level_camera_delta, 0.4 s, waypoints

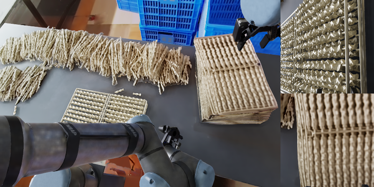R 277 430 354, 1 100 0, 100 -1 2, 61. L -96 707 153, -67 58 46, 60 79 -14, 36. Camera 761, -10 89 45, 99 11 0

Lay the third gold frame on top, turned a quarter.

R500500500500500500501 L553440487499500498501
